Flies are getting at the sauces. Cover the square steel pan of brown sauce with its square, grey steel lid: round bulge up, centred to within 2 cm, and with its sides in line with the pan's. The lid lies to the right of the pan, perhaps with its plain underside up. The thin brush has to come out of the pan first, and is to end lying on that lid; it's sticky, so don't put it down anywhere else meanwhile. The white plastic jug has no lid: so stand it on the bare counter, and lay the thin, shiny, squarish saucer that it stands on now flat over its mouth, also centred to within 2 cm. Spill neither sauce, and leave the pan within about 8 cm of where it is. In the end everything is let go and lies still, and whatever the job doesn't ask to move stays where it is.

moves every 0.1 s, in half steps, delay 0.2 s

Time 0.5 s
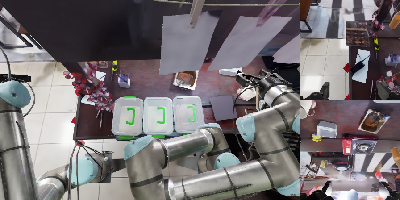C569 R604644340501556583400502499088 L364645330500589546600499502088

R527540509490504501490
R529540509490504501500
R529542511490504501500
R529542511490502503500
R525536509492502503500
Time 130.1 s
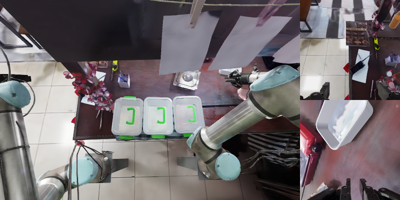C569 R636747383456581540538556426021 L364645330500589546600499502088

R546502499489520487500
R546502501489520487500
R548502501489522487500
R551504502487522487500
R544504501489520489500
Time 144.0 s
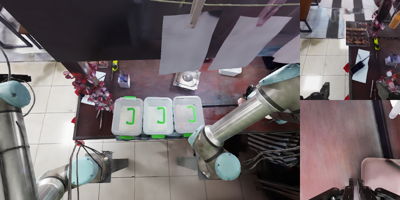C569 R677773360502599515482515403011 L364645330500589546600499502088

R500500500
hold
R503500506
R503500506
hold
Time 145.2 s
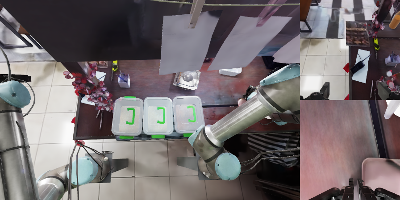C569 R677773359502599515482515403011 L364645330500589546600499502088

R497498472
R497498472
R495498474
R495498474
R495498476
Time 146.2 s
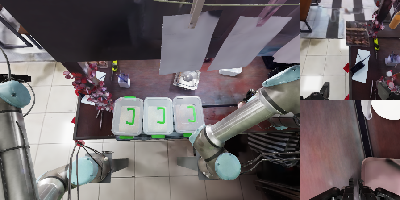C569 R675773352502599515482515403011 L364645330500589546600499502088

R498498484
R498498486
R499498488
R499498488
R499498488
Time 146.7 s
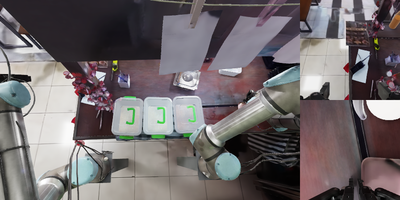C569 R675773350502599515482515403011 L364645330500589546600499502088

R499498488
R499498488
R499498488
R499498488
R499498488
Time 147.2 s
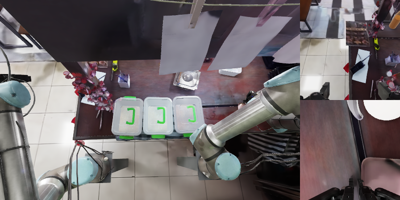C569 R675773349502599515482515403011 L364645330500589546600499502088

R499498488
R499498490
R499498492
R499498494
R499498494
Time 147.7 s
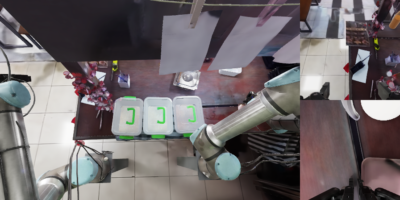C569 R675773348502599515482515403011 L364645330500589546600499502088

R500498496
hold
hold
hold
hold
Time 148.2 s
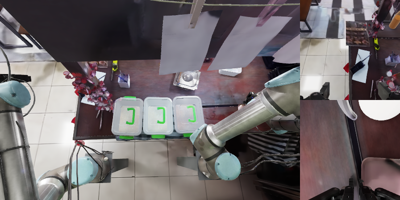C569 R674773347502599515482515403011 L364645330500589546600499502088

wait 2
R502498502
R504498504
R504498500
R504498496502502500500
R500500486
R500500478
R495500470
R494500466
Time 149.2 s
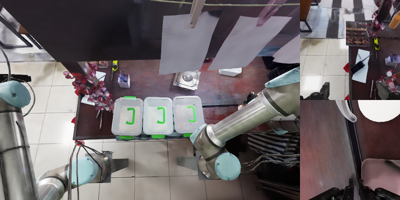C569 R675773346502599515482515403011 L364645330500589546600499502088

R494500464
R492500463
R492500463
R492500463
R492500463
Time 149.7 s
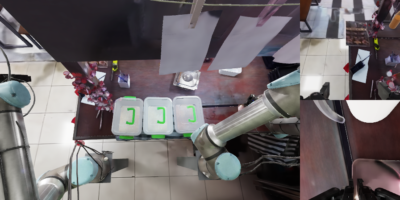C569 R674773341502599516482516403011 L364645330500589546600499502088

R494500462
R494502462
R494502462
R492502463
R492500463
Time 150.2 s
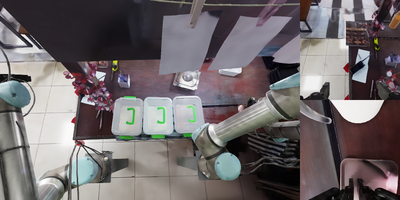C569 R673773336502599516482516403011 L364645330500589546600499502088

R492500463
R492500461
R492500463
R492500463
R492500463
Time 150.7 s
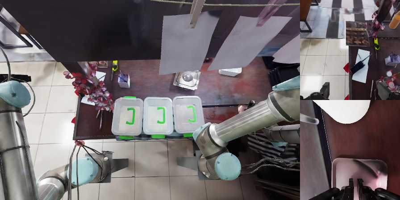C569 R672773330502599516482516403011 L364645330500589546600499502088

R492500463
R492500463
R492500463
R495502472
R495502472
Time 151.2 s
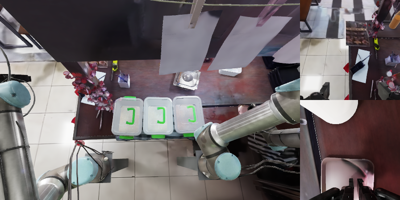C569 R671772324502599516482516403011 L364645330500589546600499502088

R495502474
R495500476
R493500477
R493500477
R496500478
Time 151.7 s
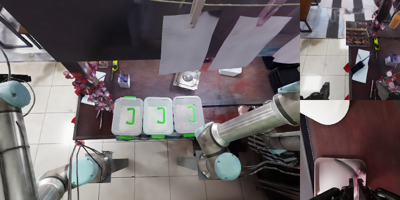C569 R670773320502599516482516403011 L364645330500589546600499502088

R496500480
R496500482
R496500484
R496500486
R496500486
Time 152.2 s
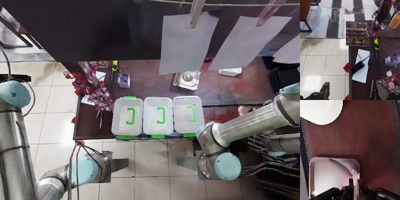C569 R670772317502599516482516403011 L364645330500589546600499502088

R497502488
R497502488
R497500490
R497500492
R499500492
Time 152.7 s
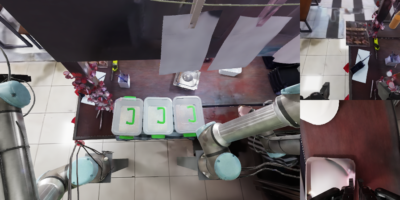C569 R669773316502599516482516403011 L364645330500589546600499502088

R499500492
R499500492
R497500492
R497500492
R497500492
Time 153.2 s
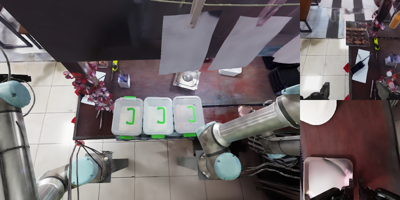C569 R669773314502599516482516403011 L364645330500589546600499502088

R497500492
R497500490
R499500492
R499500494
hold
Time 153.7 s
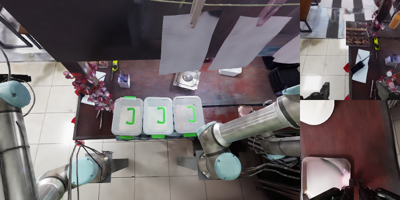C569 R669772313502599516482516403011 L364645330500589546600499502088

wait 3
R501480508
R504458516
R505460526
R508466535
R509480541
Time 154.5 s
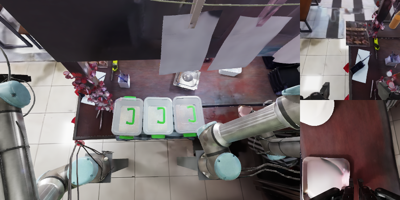C569 R669770314502599516482516403011 L364645330500589546600499502088

R509490547
R509496549
R509500549
R507502549
R507504544
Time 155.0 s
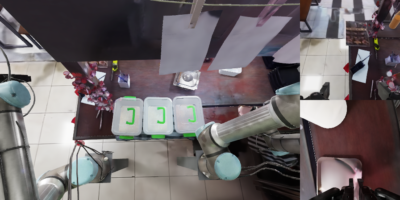C569 R671767320503599516482516403011 L364645330500589546600499502088

R507504544
R507504544498502500500
R507504545
R507504547
R507504549
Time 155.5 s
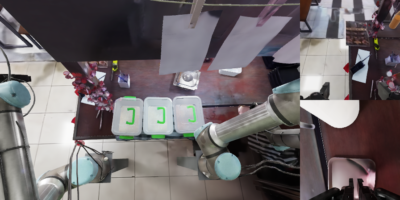C569 R672767326503599516481516403011 L364645330500589546600499502088

R507504549
R507504549
R505504544
R505504544
R504504540
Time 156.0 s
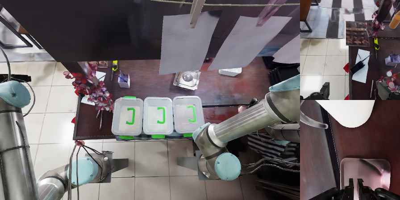C569 R673767333503599516481516403011 L364645330500589546600499502088

R506504538
R506504536
R506504534
R504506532
R503506528
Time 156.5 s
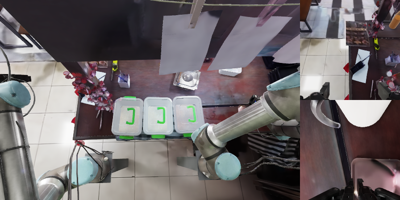C569 R674767339503599516481516403011 L364645330500589546600499502088

R503506526
R502504522
R502504516
R501508512
R499510508
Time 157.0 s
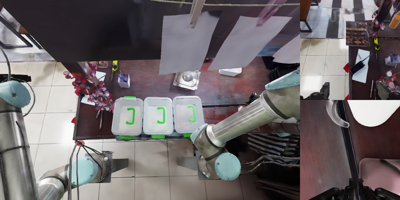C569 R675768343503599516481516403011 L364645330500589546600499502088

R499514508
R499514506
R501514506
R501514506
R500512504
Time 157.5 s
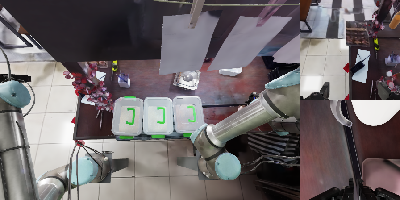C569 R675769345503599515481516403011 L364645330500589546600499502088

R500512504
R498512504
R498512504
R498510504
R500510502
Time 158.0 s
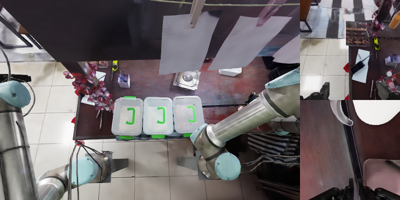C569 R676770345503599515481516403011 L364645330500589546600499502088

R500510502
R500510502
R500510502
R498510502
R498510502
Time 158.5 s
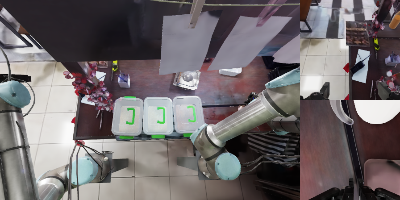C569 R676771346503599515481516403011 L364645330500589546600499502088

R498510500
R498508500
R498506500
R498504500
R498504500
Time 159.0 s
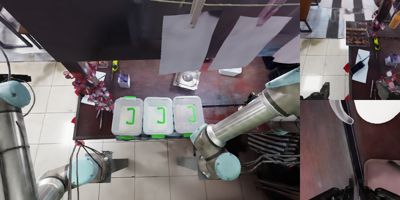C569 R676772346503599515481516403011 L364645330500589546600499502088

hold
hold
hold
hold
hold
hold
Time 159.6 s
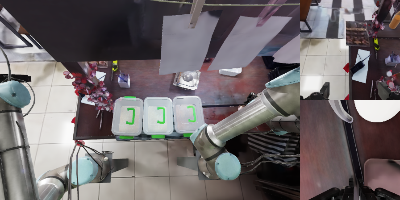C569 R675773346503599515481515403011 L364645330500589546600499502088

R502500496
R499500490
R498500484
R495500476
R495498470
R494498464
R494498462
R492498461
R492498461
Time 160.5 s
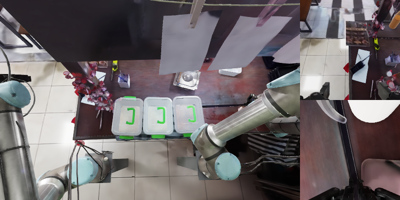C569 R675773342503599515481515403011 L364645330500589546600499502088

R500500500
R500500500
R501500506
R501500506
hold
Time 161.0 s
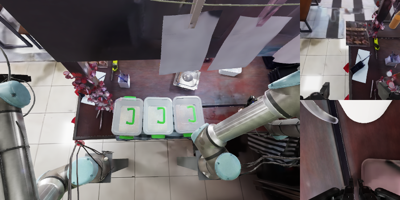C569 R674773340503599515481515403011 L364645330500589546600499502088

hold
R499500494
R499500490
R498500480
R495498472
R494498466
R500500500
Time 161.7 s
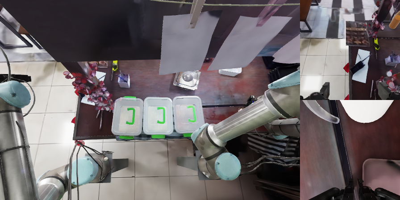C569 R674773340503599515481516403011 L364645330500589546600499502088

hold
R503500506
R503500506
hold
hold
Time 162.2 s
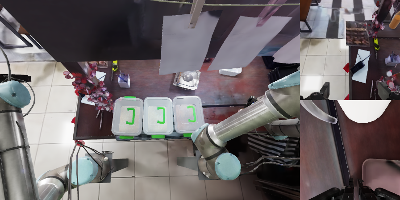C569 R674773340503599515481515403011 L364645330500589546600499502088

R500500496
R499498490
R496498480
R495498472
R494498464
R500500500
